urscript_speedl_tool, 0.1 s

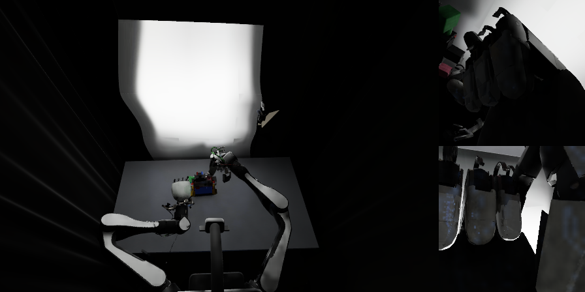R -29 982 566, -67 66 -33, -5 -49 -87, 0, tips 32 86 70, 32 61 75, 25 75 10, 40 75 -2, 55 74 -17. L -150 1004 477, 50 69 51, -23 -47 85, 90, tips 27 -134 72, 31 -16 78, 16 -73 11, 30 -72 -4, 44 -72 -18. Camera 1192, 2 79 62, 100 -3 0

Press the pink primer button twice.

speedl(in_tool([0.004, 0.005, -0.004, 0.05, 0.07, 0.06]), a=5) # right
rq_move(255) # right
set_thumb([0.000, 0.000, 0.000]) # right
set_index([0.000, 0.000, 0.000]) # right
set_middle([0.000, 0.000, 0.000]) # right
set_ring([0.000, 0.000, 0.000]) # right
set_little([0.000, 0.000, 0.000]) # right
speedl(in_tool([0.000, 0.000, 0.000, 0.00, 0.00, 0.00]), a=5) # left
rq_move(1) # left
set_thumb([0.000, 0.000, 0.000]) # left
set_index([0.000, 0.000, 0.000]) # left
set_middle([0.000, 0.000, 0.000]) # left
set_ring([0.000, 0.000, 0.000]) # left
set_little([0.000, 0.000, 0.000]) # left
